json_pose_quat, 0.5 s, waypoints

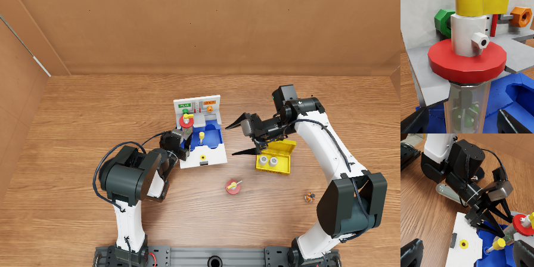R 309 -42 251, -11 90 -42, 93 24 27, 76. L 412 119 96, 91 -39 -14, -39 -92 1, 57. Camera -18 47 923, 46 1 -89, 1 -100 -1
{"right": {"position": [0.309, -0.042, 0.251], "rotation": [0.347, -0.455, -0.708, -0.414], "gripper": 0.076}, "left": {"position": [0.412, 0.119, 0.096], "rotation": [0.136, 0.739, -0.149, 0.643], "gripper": 0.057}}

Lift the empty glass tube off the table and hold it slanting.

{"right": {"position": [0.310, -0.042, 0.252], "rotation": [0.344, -0.453, -0.710, -0.416]}, "left": {"position": [0.366, 0.149, 0.128], "rotation": [0.112, 0.796, -0.137, 0.579], "gripper": 0.058}}
